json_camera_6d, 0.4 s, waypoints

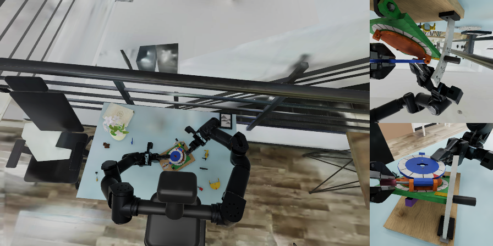R 26 220 1273, -50 71 50, 53 -20 82, 12. L -122 252 1296, 98 -12 -14, -18 -42 -89, 6. Camera 1427, 2 -37 -93
{"right": {"position": [0.026, 0.220, 1.273], "rotation": [-0.679, -0.680, 0.275, 0.533, -0.200, 0.822], "gripper": 0.012}, "left": {"position": [-0.122, 0.252, 1.296], "rotation": [-0.049, -0.898, 0.438, -0.184, -0.423, -0.887], "gripper": 0.006}}

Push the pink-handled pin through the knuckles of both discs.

{"right": {"position": [0.020, 0.215, 1.275], "rotation": [-0.675, -0.681, 0.282, 0.540, -0.197, 0.818], "gripper": 0.000}, "left": {"position": [-0.122, 0.252, 1.296], "rotation": [-0.048, -0.898, 0.437, -0.184, -0.422, -0.888], "gripper": 0.000}}
